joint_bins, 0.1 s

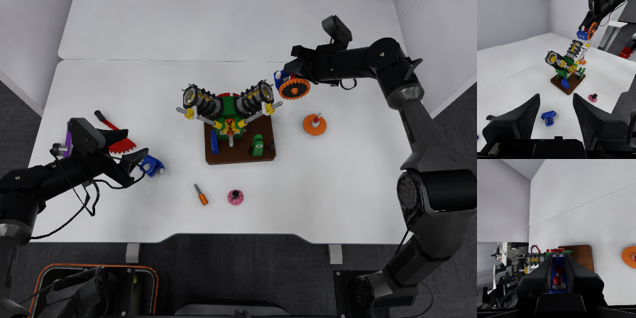R joints 7 111 -98 45 56 -5, 480 -128 253, 40 65 -64, 4 -71 -70, 20. L joints 21 66 -33 -74 53 105, 288 225 236, 65 -59 -49, -67 -74 0, 59. Camera -1 3 849, 39 -1 -92, 1 -100 2

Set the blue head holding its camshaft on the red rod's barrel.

129 128 130 128 126 128 0 128 128 128 128 128 128 153
